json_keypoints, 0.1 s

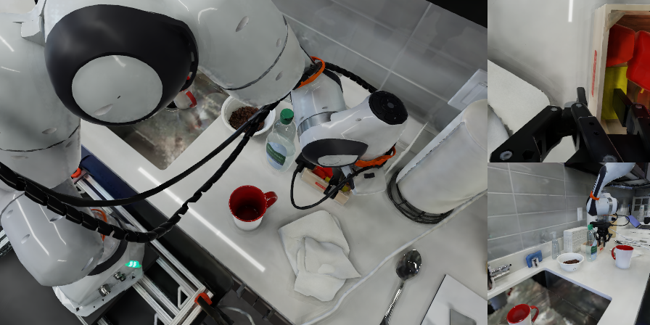R 471 -308 55, 0 0 -100, 100 8 0, 32. Camera 82 -335 822, 34 29 -90, 66 -75 1
{"arm": {"points": [471.7, -308.6, 175.1, 445.2, -310.7, 55.2, 497.1, -306.3, 55.0]}}

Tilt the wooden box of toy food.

{"arm": {"points": [468.9, -306.6, 176.0, 443.1, -308.4, 56.0, 494.8, -304.1, 56.0]}}
